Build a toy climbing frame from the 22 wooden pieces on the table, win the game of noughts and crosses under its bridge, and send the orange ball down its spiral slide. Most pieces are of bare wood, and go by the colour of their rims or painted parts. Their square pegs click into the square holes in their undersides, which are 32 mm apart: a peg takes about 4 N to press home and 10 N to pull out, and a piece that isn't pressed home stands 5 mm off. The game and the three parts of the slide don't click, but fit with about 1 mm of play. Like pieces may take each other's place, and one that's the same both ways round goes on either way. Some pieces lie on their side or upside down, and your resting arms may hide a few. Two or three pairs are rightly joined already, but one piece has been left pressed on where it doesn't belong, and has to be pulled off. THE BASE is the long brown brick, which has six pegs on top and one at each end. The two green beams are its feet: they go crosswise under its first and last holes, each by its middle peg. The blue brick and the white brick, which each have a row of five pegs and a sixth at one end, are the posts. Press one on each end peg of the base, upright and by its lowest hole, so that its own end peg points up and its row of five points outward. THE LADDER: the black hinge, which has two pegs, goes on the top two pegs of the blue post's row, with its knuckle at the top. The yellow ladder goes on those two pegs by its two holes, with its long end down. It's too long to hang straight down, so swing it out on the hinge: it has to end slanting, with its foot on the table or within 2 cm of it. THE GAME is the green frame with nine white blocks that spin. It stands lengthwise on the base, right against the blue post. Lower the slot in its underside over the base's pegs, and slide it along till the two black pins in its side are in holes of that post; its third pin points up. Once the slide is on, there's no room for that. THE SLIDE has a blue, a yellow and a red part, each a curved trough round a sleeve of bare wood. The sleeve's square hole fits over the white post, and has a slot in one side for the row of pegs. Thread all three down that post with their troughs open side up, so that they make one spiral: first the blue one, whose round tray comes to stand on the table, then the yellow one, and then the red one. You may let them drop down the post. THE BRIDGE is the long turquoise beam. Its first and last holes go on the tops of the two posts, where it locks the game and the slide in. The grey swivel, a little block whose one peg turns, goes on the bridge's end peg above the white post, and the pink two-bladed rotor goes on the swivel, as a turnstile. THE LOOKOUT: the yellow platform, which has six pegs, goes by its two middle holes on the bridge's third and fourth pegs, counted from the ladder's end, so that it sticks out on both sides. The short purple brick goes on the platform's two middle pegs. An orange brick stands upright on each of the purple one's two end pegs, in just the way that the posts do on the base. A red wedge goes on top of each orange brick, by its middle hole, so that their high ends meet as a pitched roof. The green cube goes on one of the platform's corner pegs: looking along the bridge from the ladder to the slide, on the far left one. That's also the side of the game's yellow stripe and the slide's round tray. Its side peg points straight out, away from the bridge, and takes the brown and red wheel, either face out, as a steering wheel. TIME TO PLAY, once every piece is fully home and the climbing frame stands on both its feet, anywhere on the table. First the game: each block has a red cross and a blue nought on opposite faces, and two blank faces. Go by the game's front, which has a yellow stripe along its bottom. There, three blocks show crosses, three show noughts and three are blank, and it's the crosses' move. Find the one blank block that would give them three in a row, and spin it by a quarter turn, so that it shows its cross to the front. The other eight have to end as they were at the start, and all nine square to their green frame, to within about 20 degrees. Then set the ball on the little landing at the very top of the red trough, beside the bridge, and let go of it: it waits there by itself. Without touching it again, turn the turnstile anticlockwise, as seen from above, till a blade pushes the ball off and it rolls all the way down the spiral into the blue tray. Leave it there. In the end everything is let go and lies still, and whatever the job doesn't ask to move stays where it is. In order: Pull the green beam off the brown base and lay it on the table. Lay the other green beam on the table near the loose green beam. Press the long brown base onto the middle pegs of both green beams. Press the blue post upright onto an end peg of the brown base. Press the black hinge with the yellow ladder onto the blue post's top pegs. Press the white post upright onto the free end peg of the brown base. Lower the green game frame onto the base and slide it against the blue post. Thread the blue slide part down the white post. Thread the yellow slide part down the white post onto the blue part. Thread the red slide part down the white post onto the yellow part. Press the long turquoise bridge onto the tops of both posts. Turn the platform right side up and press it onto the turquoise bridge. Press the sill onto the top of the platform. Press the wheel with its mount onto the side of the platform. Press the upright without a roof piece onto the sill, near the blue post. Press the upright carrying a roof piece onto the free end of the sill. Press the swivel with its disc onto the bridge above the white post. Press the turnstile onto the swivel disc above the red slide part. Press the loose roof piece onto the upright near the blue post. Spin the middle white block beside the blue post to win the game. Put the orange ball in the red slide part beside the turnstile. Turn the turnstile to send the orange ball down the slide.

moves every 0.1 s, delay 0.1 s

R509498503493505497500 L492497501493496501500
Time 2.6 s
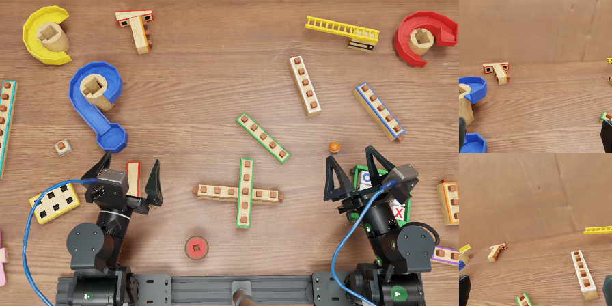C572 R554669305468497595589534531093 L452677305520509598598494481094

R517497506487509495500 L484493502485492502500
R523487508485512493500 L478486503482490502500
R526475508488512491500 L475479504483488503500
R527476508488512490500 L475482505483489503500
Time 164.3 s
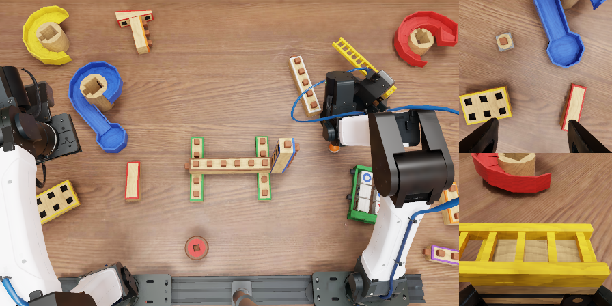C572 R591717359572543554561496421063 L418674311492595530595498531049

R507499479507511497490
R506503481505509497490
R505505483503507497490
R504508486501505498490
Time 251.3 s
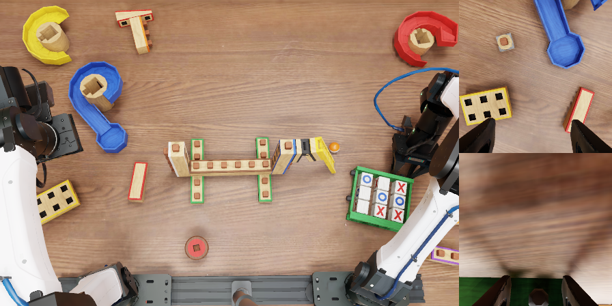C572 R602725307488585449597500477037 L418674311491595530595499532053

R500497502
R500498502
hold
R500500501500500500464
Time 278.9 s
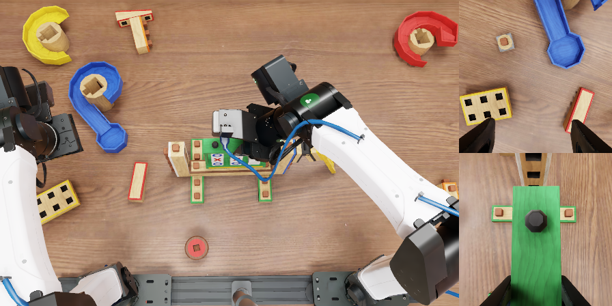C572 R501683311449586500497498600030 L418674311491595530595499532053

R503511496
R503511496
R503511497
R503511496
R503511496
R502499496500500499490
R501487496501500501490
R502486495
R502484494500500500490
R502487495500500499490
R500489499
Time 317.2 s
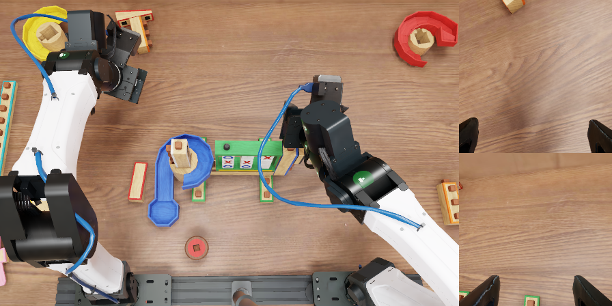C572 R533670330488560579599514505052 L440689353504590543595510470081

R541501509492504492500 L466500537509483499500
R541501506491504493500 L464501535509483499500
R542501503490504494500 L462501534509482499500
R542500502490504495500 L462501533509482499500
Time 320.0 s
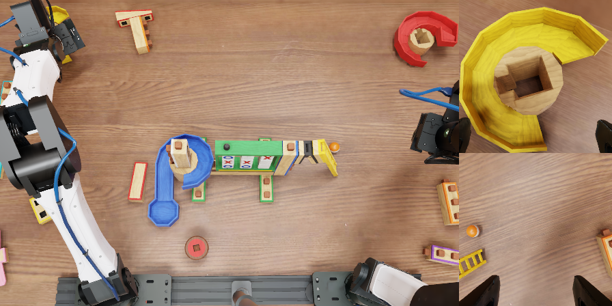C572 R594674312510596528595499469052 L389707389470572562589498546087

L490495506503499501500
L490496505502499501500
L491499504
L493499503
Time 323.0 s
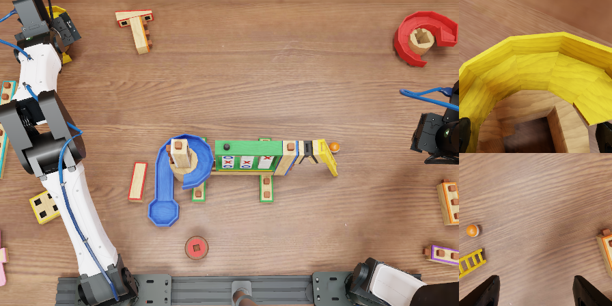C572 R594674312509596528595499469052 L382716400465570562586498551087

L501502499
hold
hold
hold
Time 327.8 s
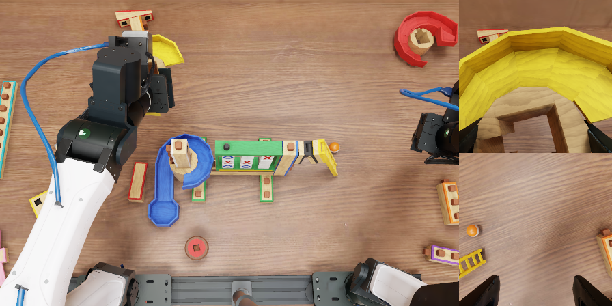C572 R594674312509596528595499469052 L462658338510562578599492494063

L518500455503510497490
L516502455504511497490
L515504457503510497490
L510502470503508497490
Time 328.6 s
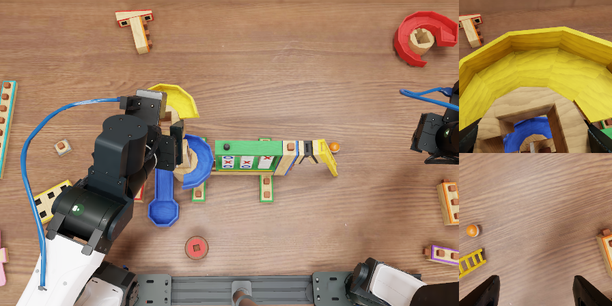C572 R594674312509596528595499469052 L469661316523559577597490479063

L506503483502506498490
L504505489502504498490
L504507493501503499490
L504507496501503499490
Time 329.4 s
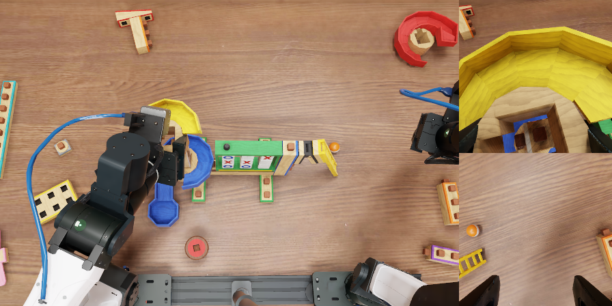C572 R594674312509596528595499469052 L470667312525560576597490476063

L503498497503503499490
L503496497503503499490
L503496497503503499490
L503496497503503499490
L503496498503503498490
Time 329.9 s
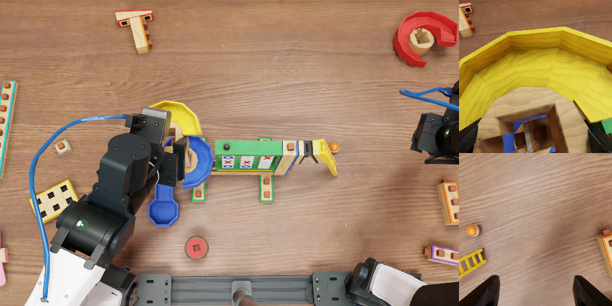C572 R594674312509596528595499469052 L470668312525560576597490476063

L503497498503502499490
L502499498
hold
hold
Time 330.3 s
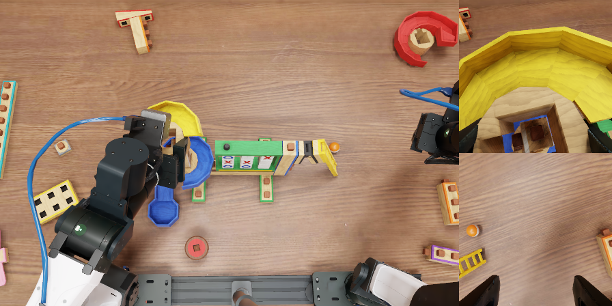C572 R594674312509596528595499469052 L471667311527558577596489474063

hold
hold
L501504500
L501507500
L500509500500500500490
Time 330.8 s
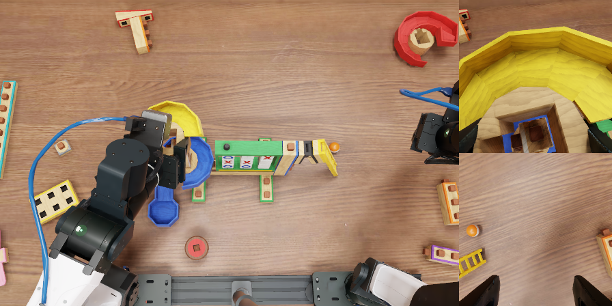C572 R594674312509596528595499469052 L471667311528557577596489474063

L500509500
L500508500501500499490
L500509500
L500507499
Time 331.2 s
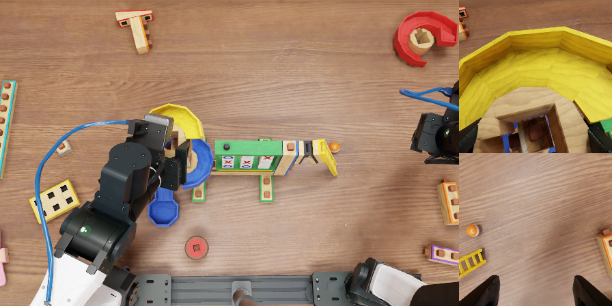C572 R594674312509596527595499469052 L471670311528556578596489473063

L499504500
hold
hold
hold
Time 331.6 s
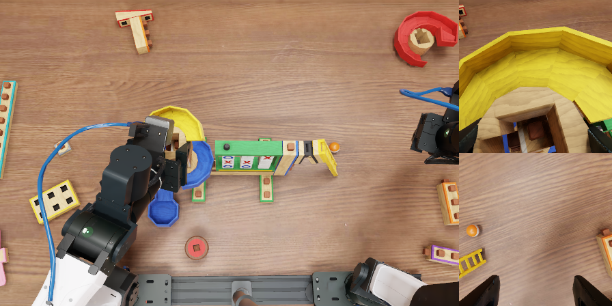C572 R594674312509596527595499469052 L472672311529556578596489473063

L502500502
L504500504
L504501505
L502500503
L500500502
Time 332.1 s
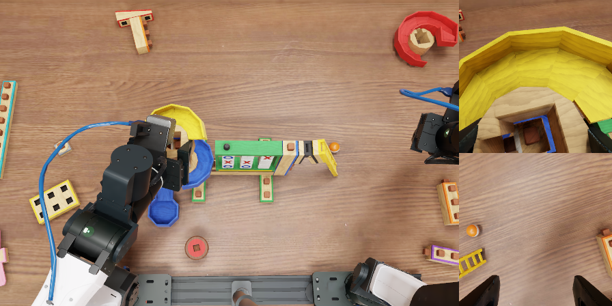C572 R594674312509596527595499469052 L473671312530555578595488471063

L500499502
L500499502
L500499502
L499499502
L499499502
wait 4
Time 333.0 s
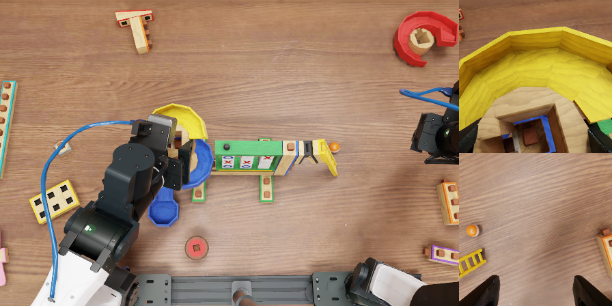C572 R594674312509596527595499469052 L473671312530555578595488472063

L500496500502499500490
L500493500503499499490
L500496500
L500500500501500500490
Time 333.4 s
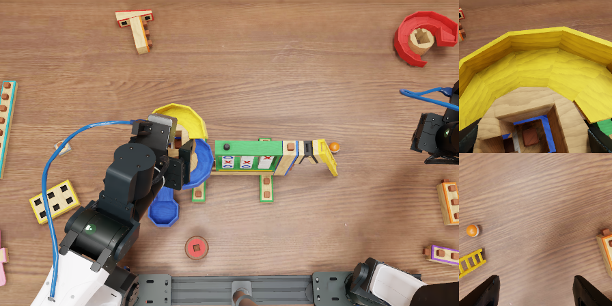C572 R594674312509596527595499469052 L473671312529555578595488473063

L500504499
L500507498
L500509498499500501490
L500511497
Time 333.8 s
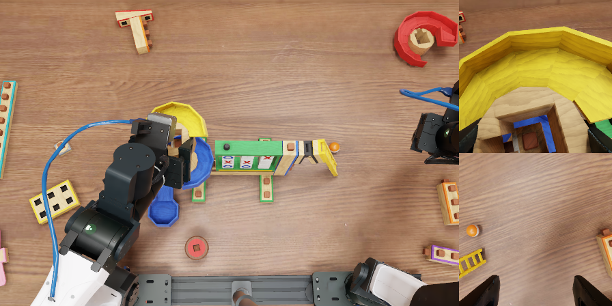C572 R594674312509596527595499469052 L473670313529554579595488473063

L499511497
L499509497
L499509497
L499509497
L499509497
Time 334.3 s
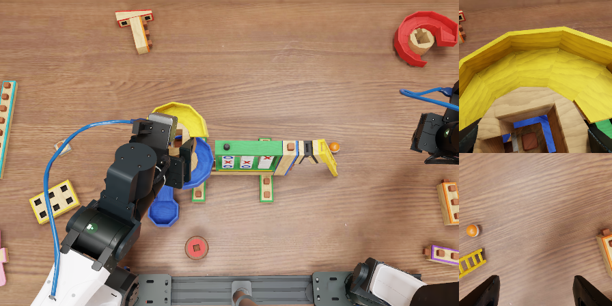C572 R594674312509596527595499469052 L473671313529554579596488473063

L499509497
L499509497497501502490
L499509497497501502490
L499508497497501501490
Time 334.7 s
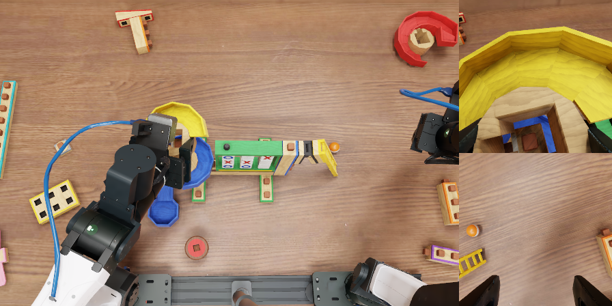C572 R594674312509596527595499469052 L473671313529553580596488473063

L499508497497501501490
L499508497
L498491499501500500490
L498475500505500499490
L496476498503500499490
L496477498502501499490
L498477501503501499490
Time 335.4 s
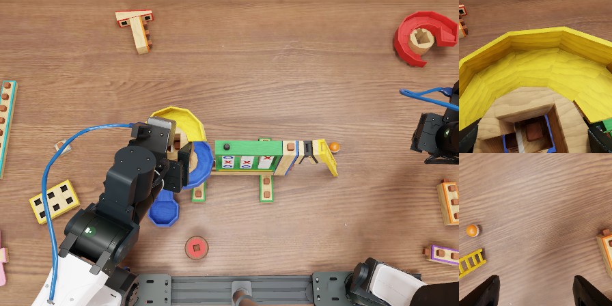C572 R594674312509596527595499469052 L472672311528557577596489474063

L500479503504501498490
L501482503504501498490
L501481503504501498490
L501481503504501498490
L501481503504501498490
L501480503504501498490
L501480503504501498490
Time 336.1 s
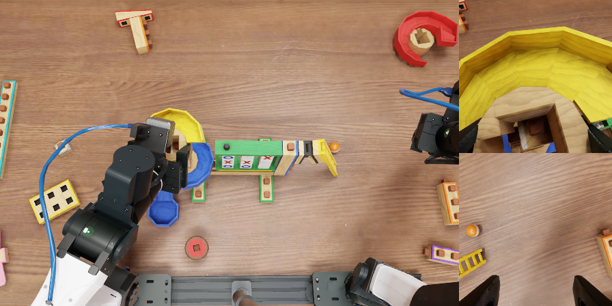C572 R594674312509596527595499469052 L471673310527559576596489474063

L502481504505501498490
L502484504505501499490
L501489503503500499490
L500493503
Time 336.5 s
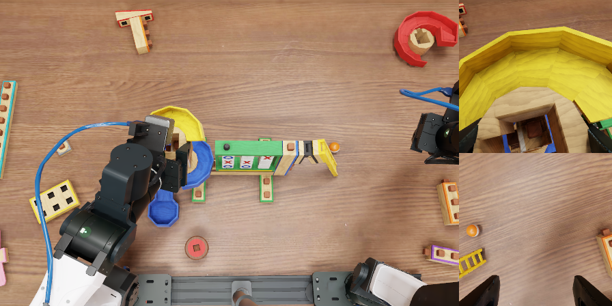C572 R594674312509596527595499469052 L472670311529557577596489473063

L500495502
L500498501
hold
hold
hold
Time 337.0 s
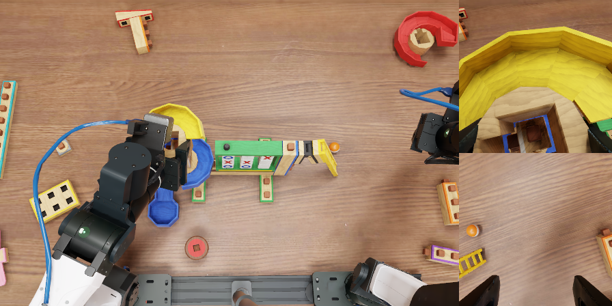C572 R594674312509596527595499469052 L472669311529556578596489473063

hold
L499503500
L499506499
L499508499
L498512497
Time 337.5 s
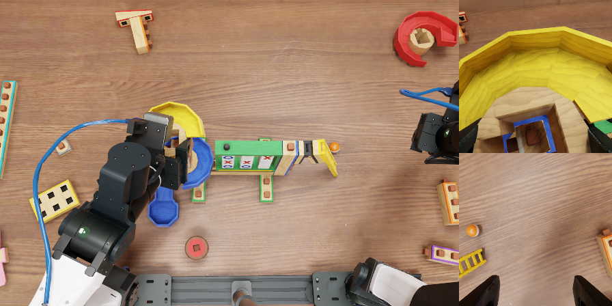C572 R594674312509596527595499469052 L472668312529555578595488473063

L497517496498499501490
L496519495497499502490
L496519495497499502490
L497516496497499502490
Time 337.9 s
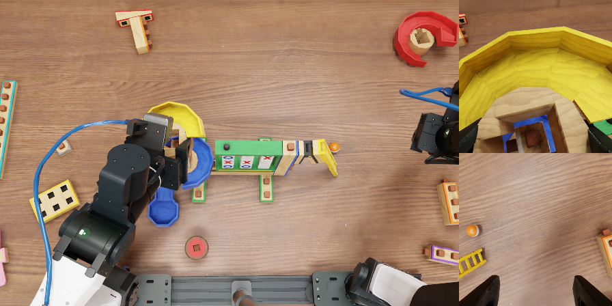C572 R594674312509596527595499469052 L472668312529554579595488473063

L498515496497499501490
L498514496497499501490
L498515496497499501490
L498512497
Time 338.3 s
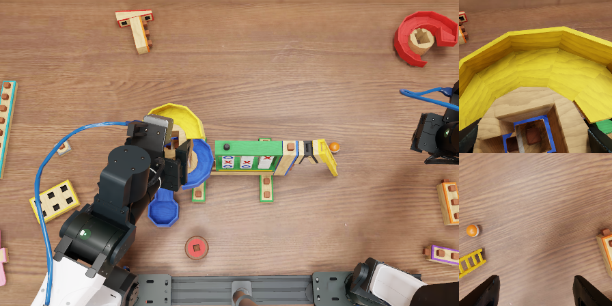C572 R594674312509596527595499469052 L472670311529555579595488473063

L499507498
L499502499
hold
hold
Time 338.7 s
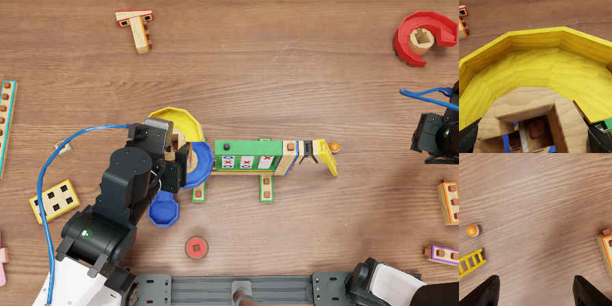C572 R594674312509596527595499469052 L471672311528556578596489474063

L502501502
L504501504
L506501506
L505499505
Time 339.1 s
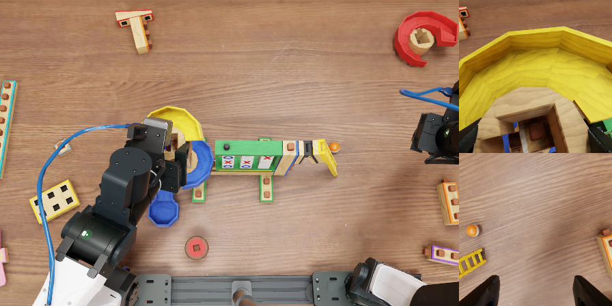C572 R594674312509596527595499469052 L471671311528555579596488474063

L504500503
L502498502
L502497502
L502497502
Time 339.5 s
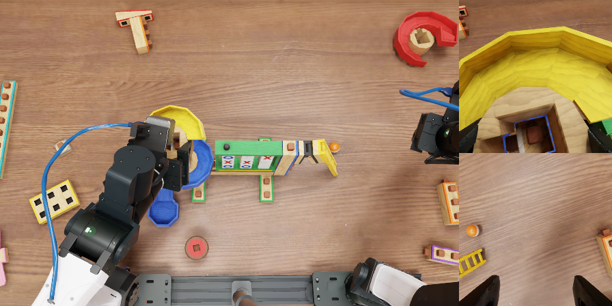C572 R594674312509596527595499469052 L472672312528556578596488474063

L502497502
L502497501
L502496501
L502496501
L502496501
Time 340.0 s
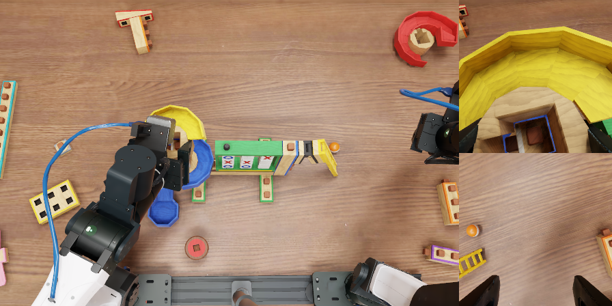C572 R594674312509596527595499469052 L472672312527556578596489475063

L502495501
L501495501
L501495500
L501496500
L501497500
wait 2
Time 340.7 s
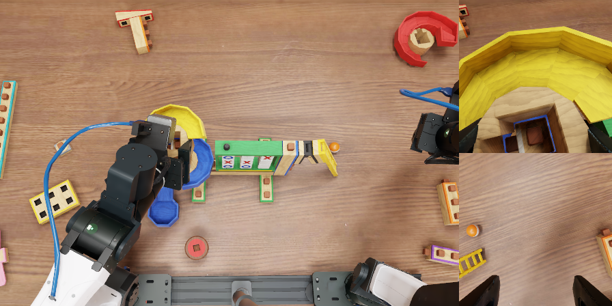C572 R594674312509596527595499469052 L472672312527556578596489475063

L501500500
L501501500
L501503500
L501505500
L501507500499500501490
L501508500
L500507500
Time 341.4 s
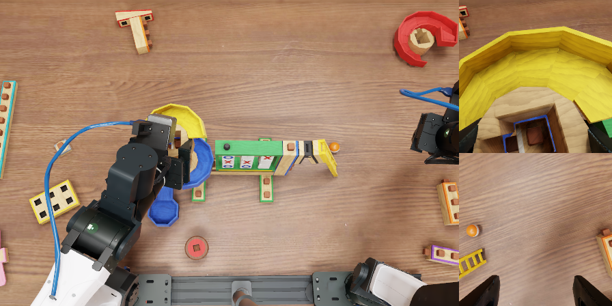C572 R594674312509596527595499469052 L472672313527556578596489475063

L500506499
L500506499
L500506499
L500506499
L500506499
L500506499
L500507499
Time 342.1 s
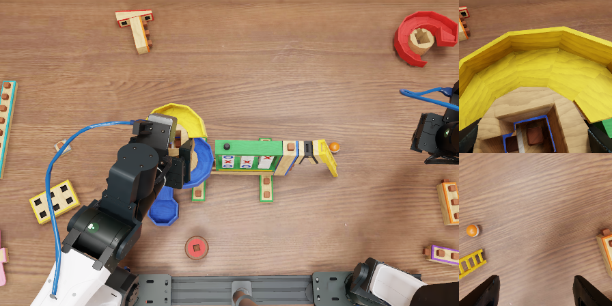C572 R594674312509596527595499469052 L472672313526556579596490475063

L500507498
L500506498
L500505498
L500505498
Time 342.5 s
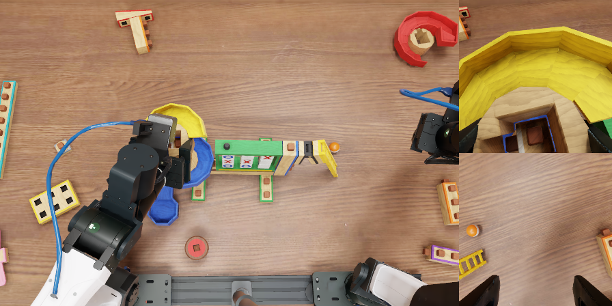C572 R594674312509596527595499469052 L472673313526556579596490475063

L500503498
L501502499
L501502499
L501502499
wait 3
L501499502497501503490
L502497505495501507490
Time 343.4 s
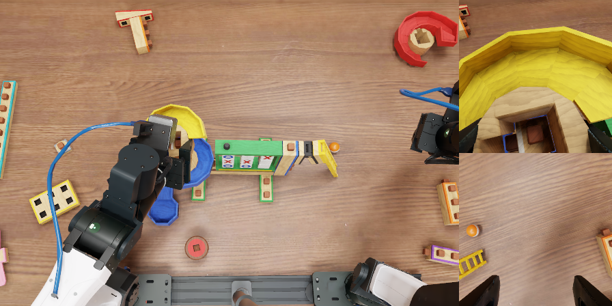C572 R594674312509596527595499469052 L472673313526556579596490475063

L502495505494501508490
L502496506494500509490
L501498505495500509490
L501498505496500508490
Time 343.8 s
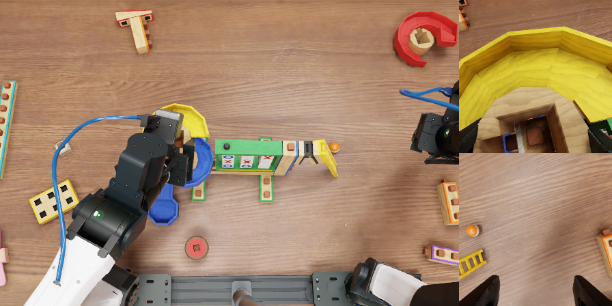C572 R594674312509596527595499469052 L473674313523564573597494475063

L498502504497499506490
L497504503499499505490
L497506501499499503490
L497508501499499503490
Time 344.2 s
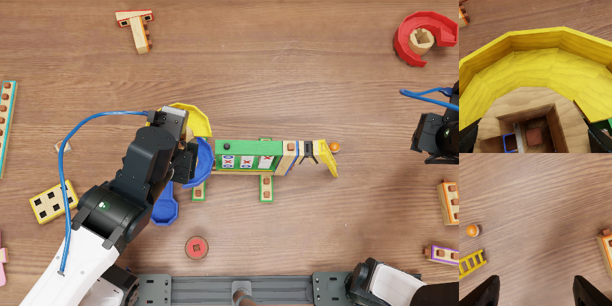C572 R594674312509596527595499469052 L474674314521567571597497475063

L497511501499499502490
L497514500
L497514499498499502490
L497514499497499502490
